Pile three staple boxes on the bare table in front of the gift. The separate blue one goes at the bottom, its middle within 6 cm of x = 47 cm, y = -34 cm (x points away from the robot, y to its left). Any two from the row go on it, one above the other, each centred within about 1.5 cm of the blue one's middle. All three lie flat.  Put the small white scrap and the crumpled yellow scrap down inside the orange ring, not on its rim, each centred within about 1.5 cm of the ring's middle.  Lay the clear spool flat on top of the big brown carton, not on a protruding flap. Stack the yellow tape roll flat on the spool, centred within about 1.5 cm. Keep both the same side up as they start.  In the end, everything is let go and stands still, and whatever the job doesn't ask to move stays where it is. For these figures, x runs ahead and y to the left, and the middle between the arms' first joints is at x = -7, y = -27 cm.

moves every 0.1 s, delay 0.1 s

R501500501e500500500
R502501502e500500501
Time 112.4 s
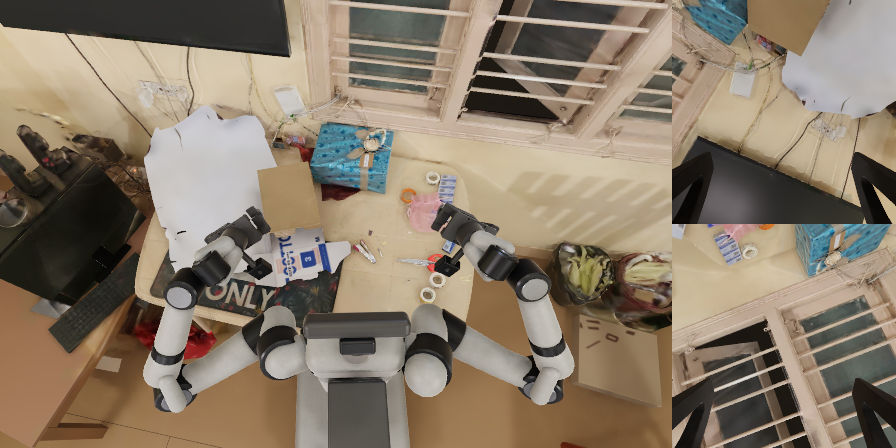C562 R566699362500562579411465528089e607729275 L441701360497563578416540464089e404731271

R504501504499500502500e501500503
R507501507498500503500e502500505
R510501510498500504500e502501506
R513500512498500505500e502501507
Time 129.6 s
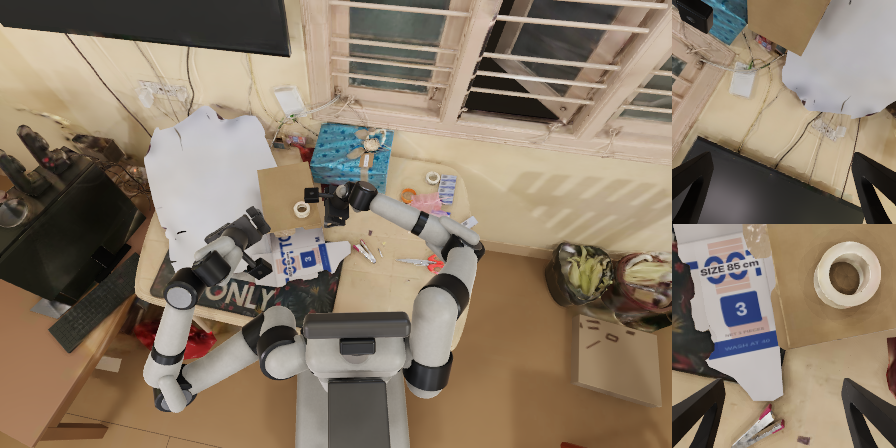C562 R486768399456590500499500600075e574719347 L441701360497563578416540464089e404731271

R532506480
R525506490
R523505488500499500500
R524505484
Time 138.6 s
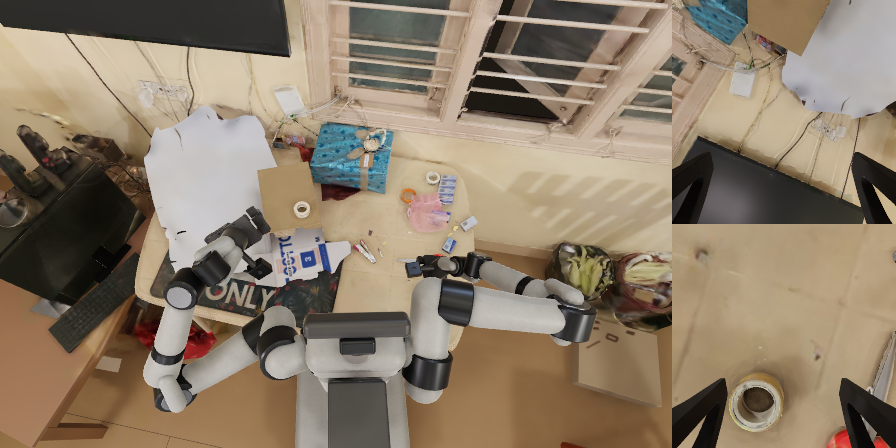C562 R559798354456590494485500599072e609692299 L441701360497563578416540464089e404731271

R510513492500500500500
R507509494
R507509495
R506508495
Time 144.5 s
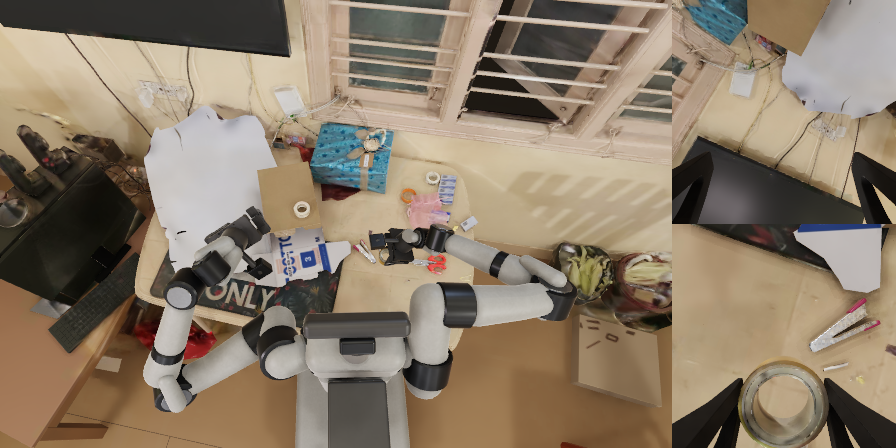C562 R531781371456590496489499599050e606697313 L441701360497563578416540464089e404731271

R468484517
R467482520
R470484519500501501490
R469485517
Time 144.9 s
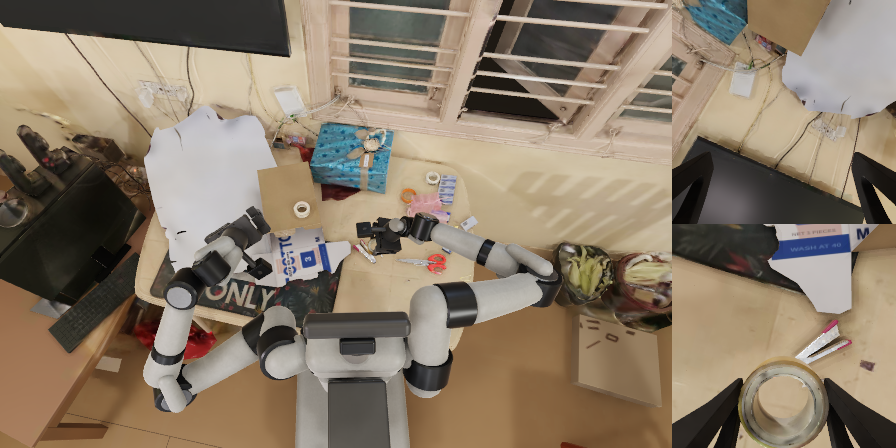C562 R521776378456590497492499600050e602701321 L441701360497563578416540464089e404731271

R480490510
R480489511
R477489514499502499490
R468484519
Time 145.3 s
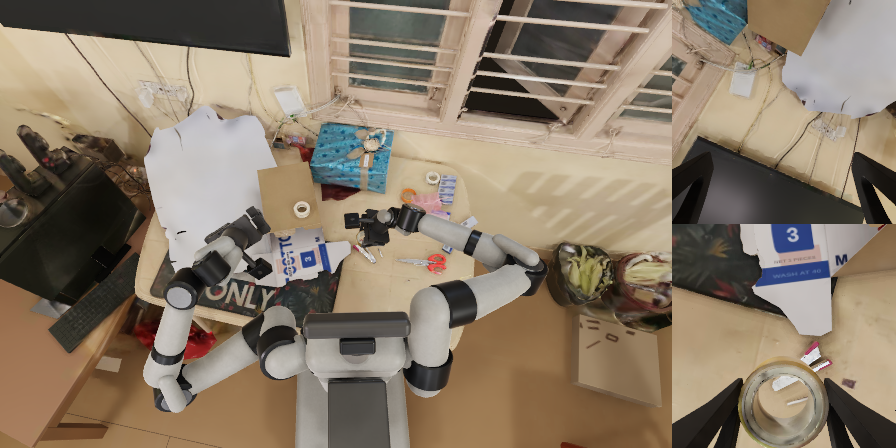C562 R513772383456590498494499600050e598704328 L441701360497563578416540464089e404731271

R477488510
R480491510
R478492513498501500490
R467486518
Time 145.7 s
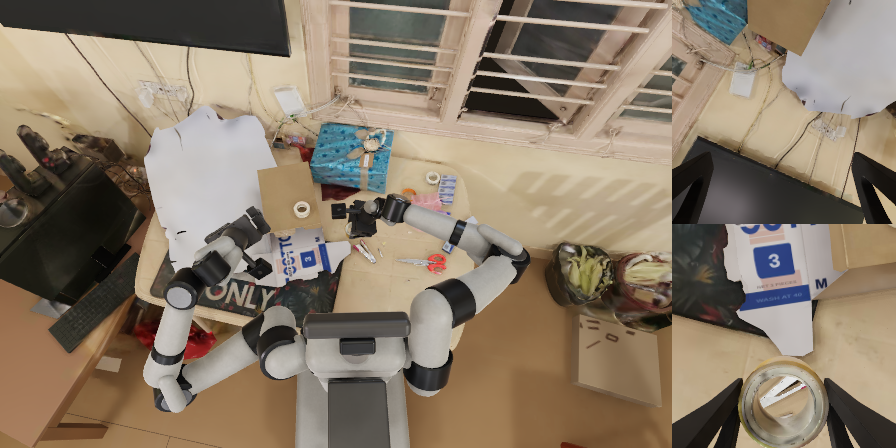C562 R503768389456590499496499600050e591706336 L441701360497563578416540464089e404731271

R477489510
R479492510500500500490
R476494514499502499490
R467490519
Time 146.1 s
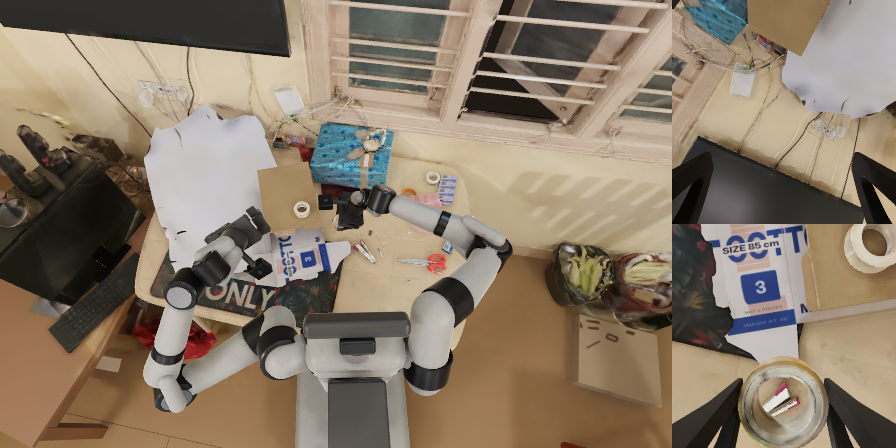C562 R494765394456590499497500600050e582708343 L441701360497563578416540464089e404731271

R464489518500500501490
R466492518
R467495518
R479495509
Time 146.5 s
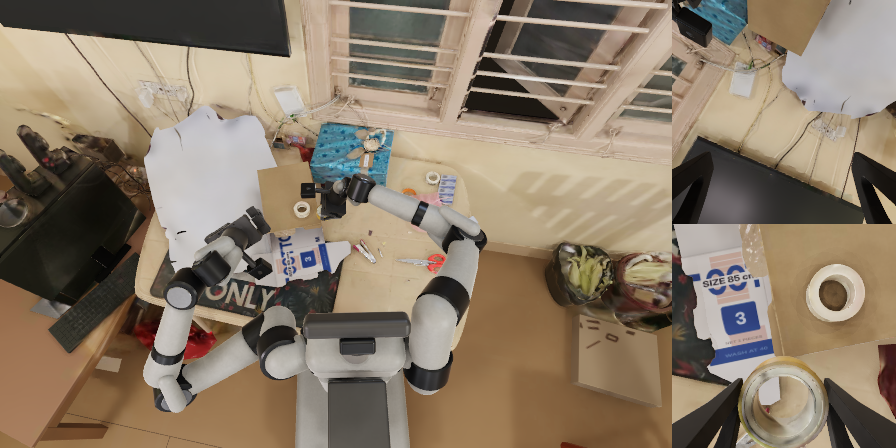C562 R481763402455589500499500600050e570709349 L441701360497563578416540464089e404731271

R478497510500500500490
R474502515
R467502517500501500490
R476498507
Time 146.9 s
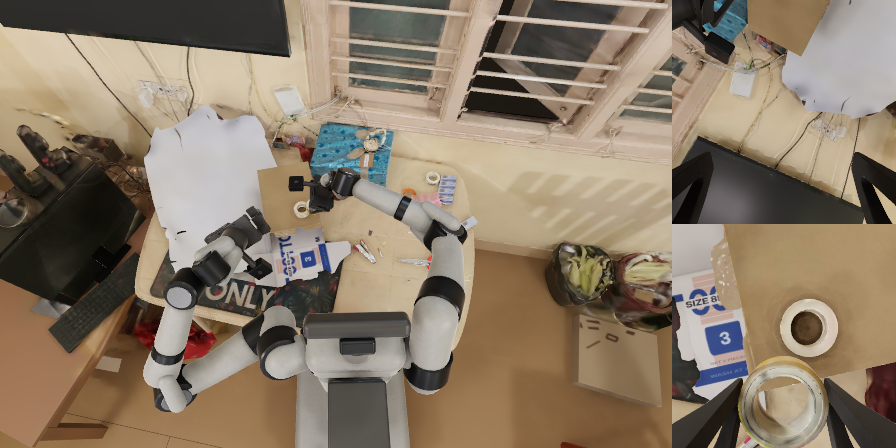C562 R474764408456590501501500600050e561710353 L441701360497563578416540464089e404731271

R483502506
R487509508
R487512508
R486509502499500501490
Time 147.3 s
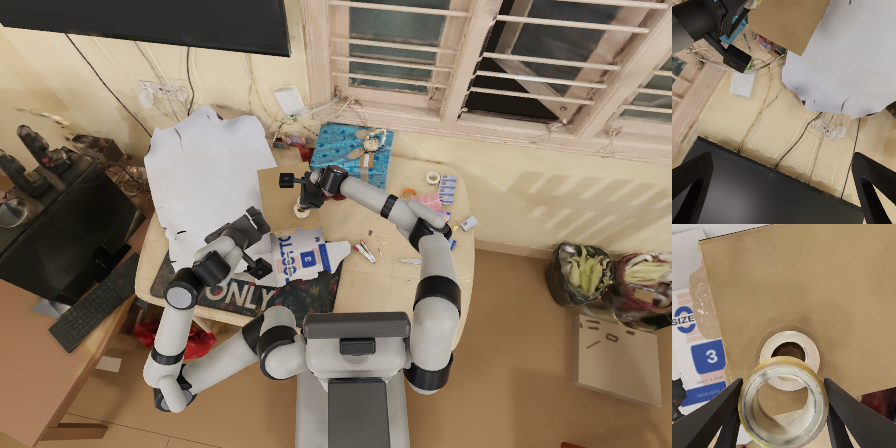C562 R466766412456590502502498600050e551710354 L441701360497563578416540464089e404731271

R490506500
R496507501
R499508502
R499509501
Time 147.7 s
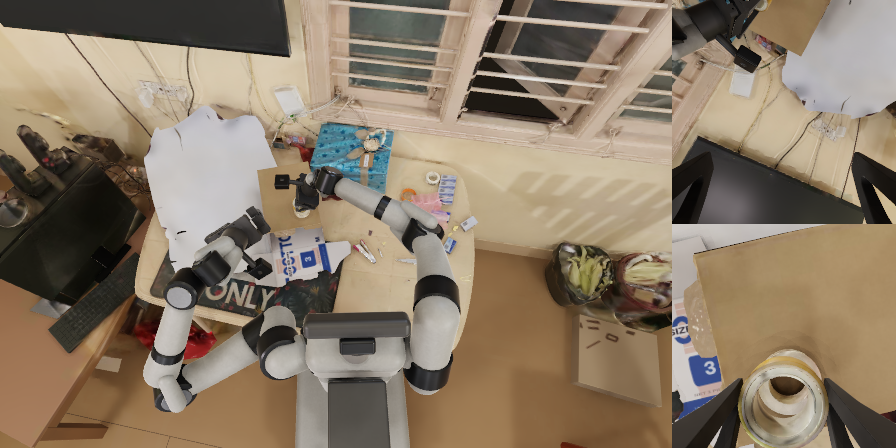C562 R463769413455589501501499600050e548712355 L441701360497563578416540464089e404731271

R499509500
R498509499
R499509500
R499507500
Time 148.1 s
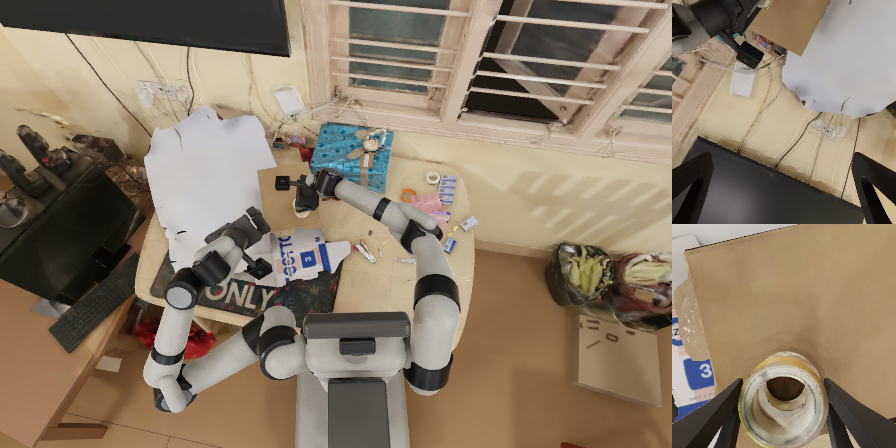C562 R462771413455589501502499600050e547714355 L441701360497563578416540464089e404731271

R500504499
R500502499
R499502499
R500502499
R500502499
R500502499
R500502499
hold
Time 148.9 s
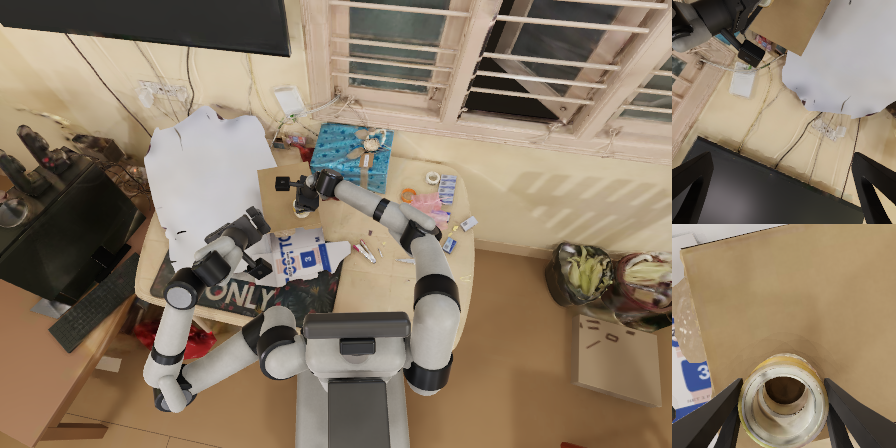C562 R462772413455589501502499600050e547714355 L441701360497563578416540464089e404731271

hold
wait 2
R500500500500500500526
R500500500500500500526
R500500500500500500519
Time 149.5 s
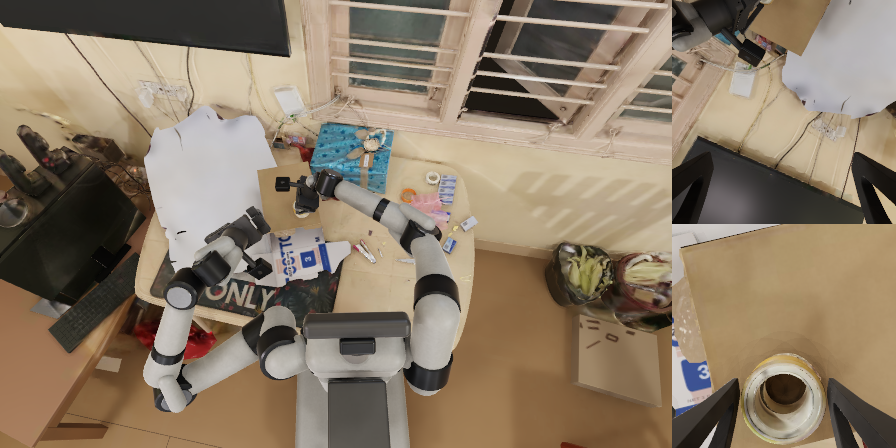C562 R462772413455589501502499600064e547714355 L441701360497563578416540464089e404731271

hold
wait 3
R499497501
R499495501
R499490502
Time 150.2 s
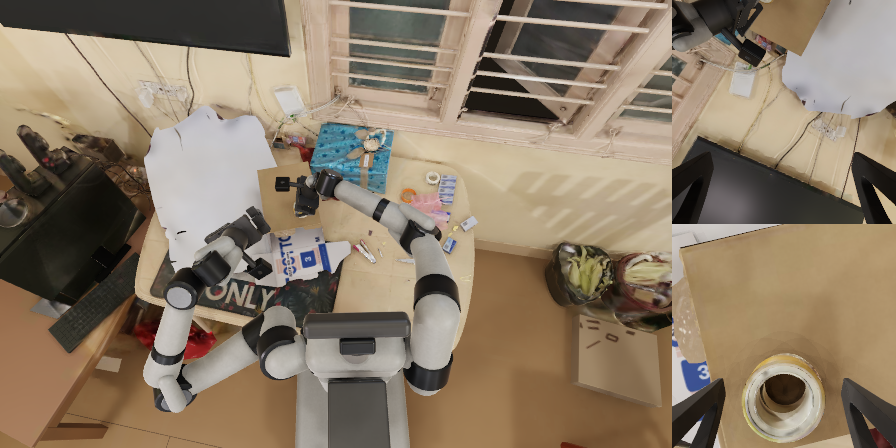C562 R462772413455589501502500600075e547714355 L441701360497563578416540464089e404731271

R499487502
R500481501
R500478499
R507474497500495500460
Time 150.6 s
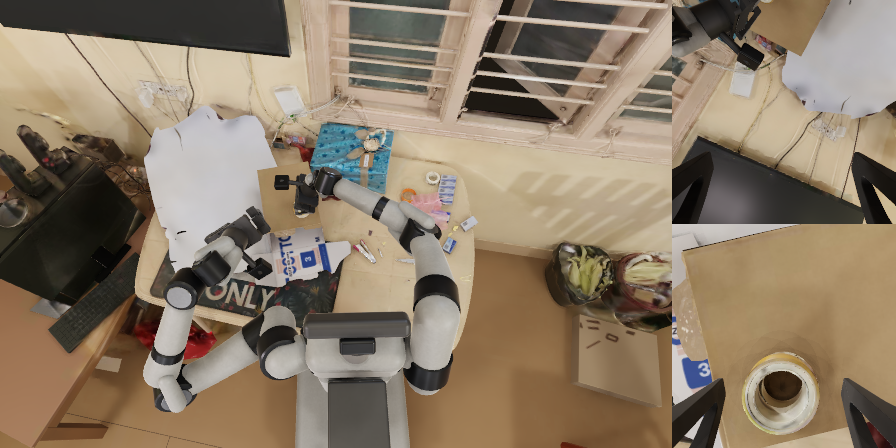C562 R462769413456590502502499600075e547712355 L441701360497563578416540464089e404731271

R516474494501490499460
R528482493504486497463
R533491489504483497483
R535496488504482496500
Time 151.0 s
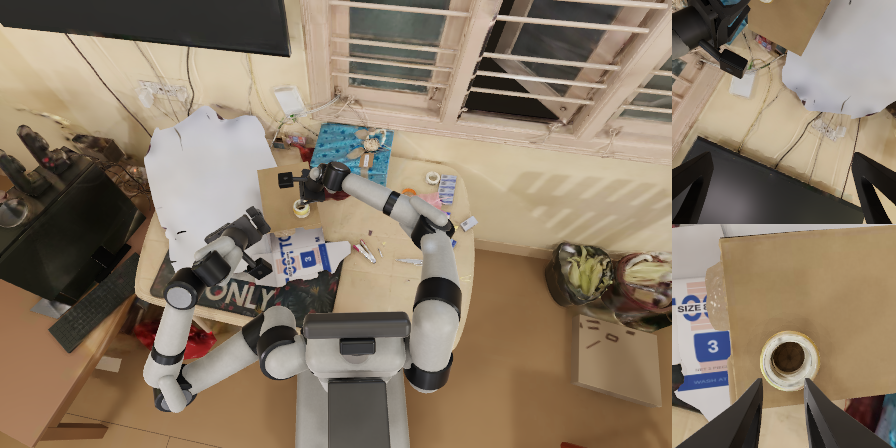C562 R468762410457590497486496599024e554706354 L441701360497563578416540464089e404731271

R538496491505482496500
R536496490505482496500
R535499489505482496500
R535503488504481496500
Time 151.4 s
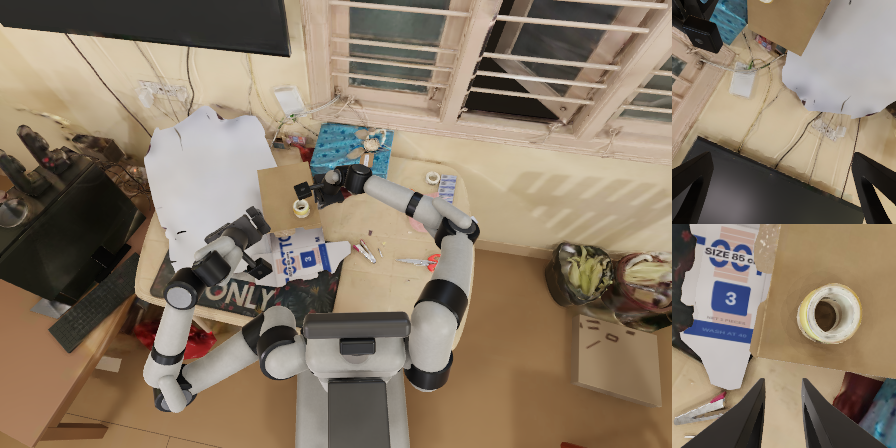C562 R481762406462592493460490591023e567702350 L441701360497563578416540464089e404731271

R534505488504481496500
R534508489505482496500
R532510489505482496500
R531514488504481496500
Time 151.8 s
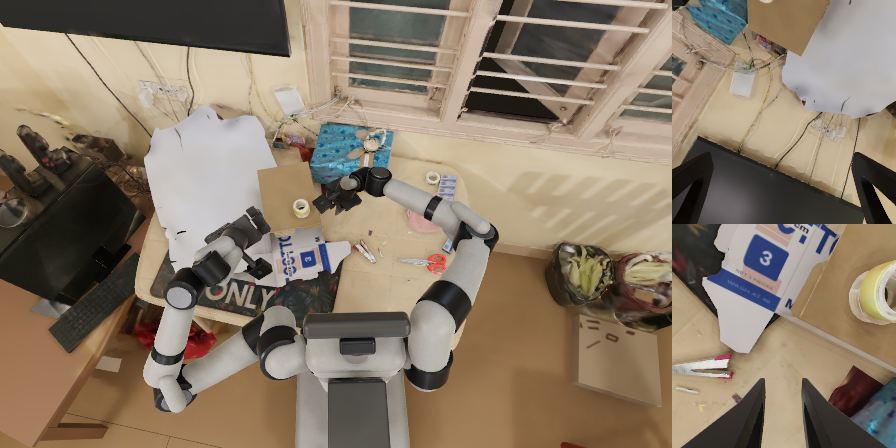C562 R494765402469595491436486576023e576701346 L441701360497563578416540464089e404731271

R530517488503482496500
R529520488503482495500
R529521489504482495500
R528521491504482496500
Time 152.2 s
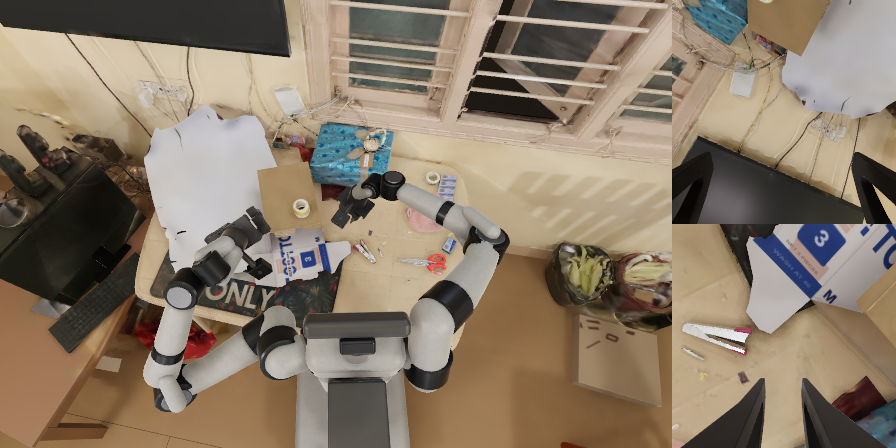C562 R504771398477597490417486554023e581701343 L441701360497563578416540464089e404731271

R528523492504483496500
R526524492504483497500
R524524491504482497500
R524525493504482497500
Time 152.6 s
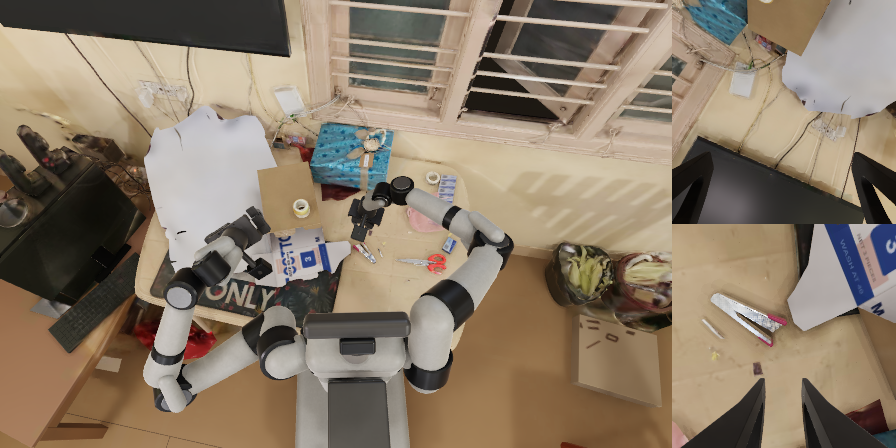C562 R514780394485598491405488528023e583704341 L441701360497563578416540464089e404731271

R523526493504482497500
R522526493504483497500
R521526493504483496500
R520527493504482496500
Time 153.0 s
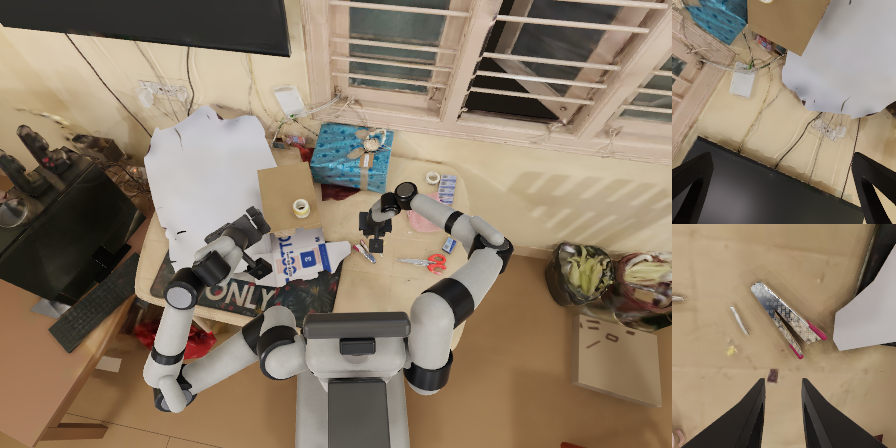C562 R523791392492600495400492501023e584708341 L441701360497563578416540464089e404731271

R517527494503483497500
R509516497502490499500
R504513499502492500500e502514498
R503511502503490500500e501515499
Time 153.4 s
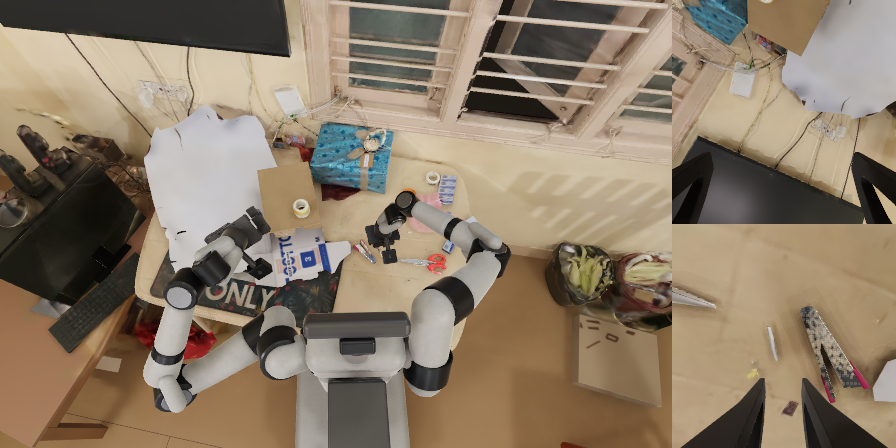C562 R530801389498600497402497480023e585713340 L441701360497563578416540464089e404731271

R503514499502491499500
R500512496501492500500
R498509499501495500500
R498506502
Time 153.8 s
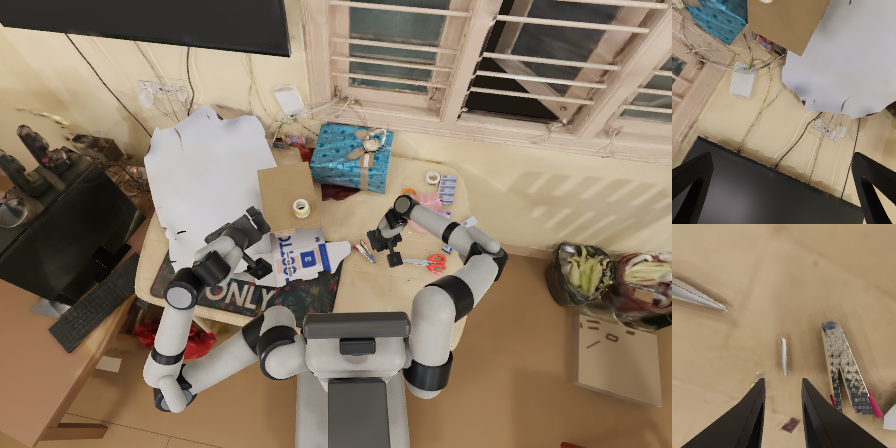C562 R533806389500600499405500470023e585717340 L441701360497563578416540464089e404731271

R496504503
R498505503501500501500
R500505503
R499505503501499501500
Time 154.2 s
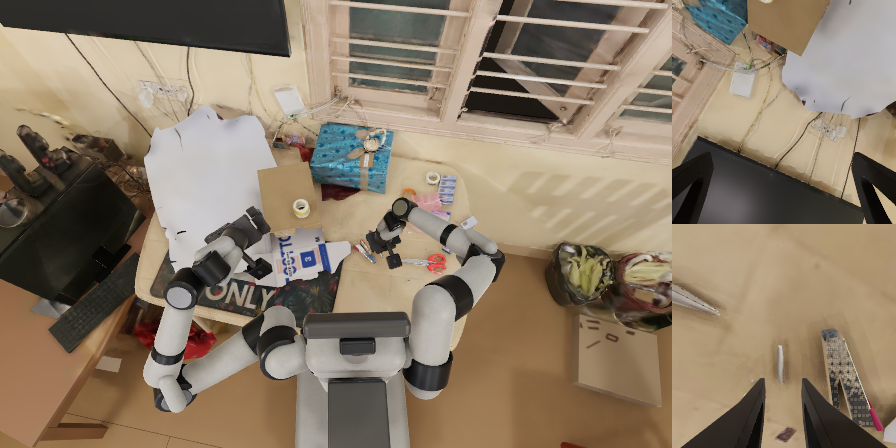C562 R532810388500600500406500467023e584719340 L441701360497563578416540464089e404731271

R499503503
R499500503
R499498503
R499497504
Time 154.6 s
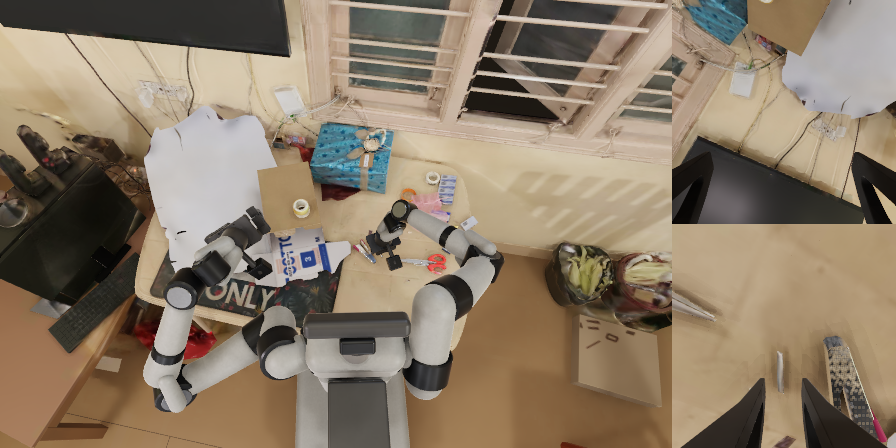C562 R532811388500600500406500466023e584721340 L441701360497563578416540464089e404731271

R499497504
R499497504
R500498502
hold
hold
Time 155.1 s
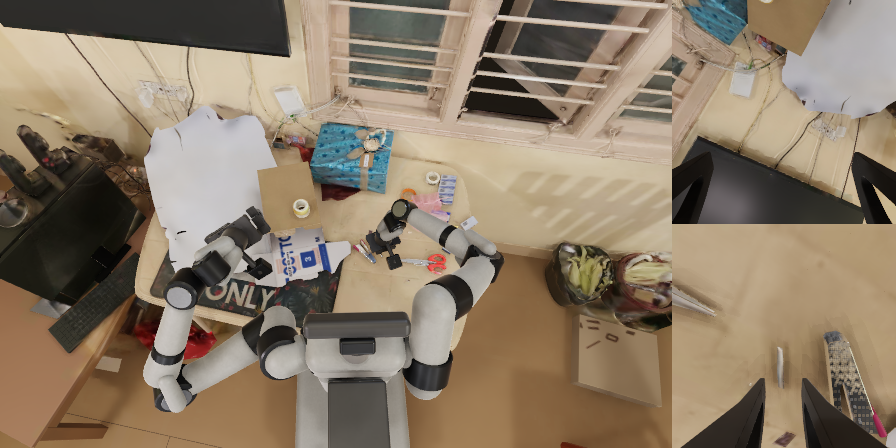C562 R532811389499600501406499466023e584721340 L441701360497563578416540464089e404731271

R500502500
R501505500
R502506499
R501507499
R500508499
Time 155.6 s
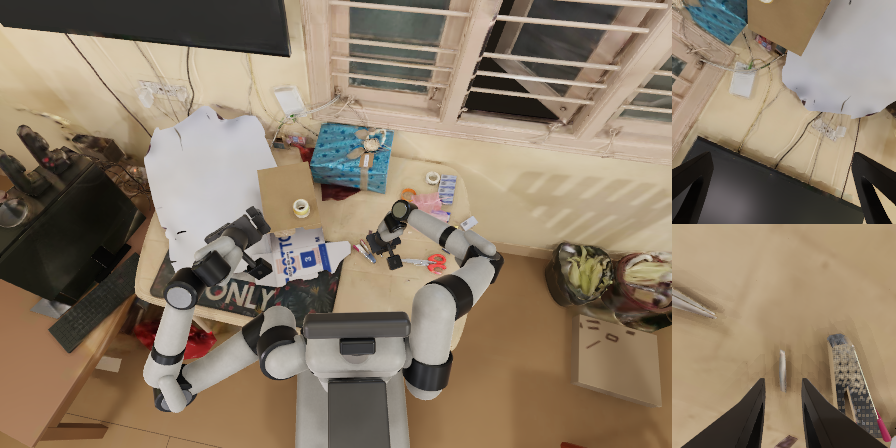C562 R532812389499600501406499466023e584722340 L441701360497563578416540464089e404731271

R500506500
R499507499
R500507500
R500507499500499500500
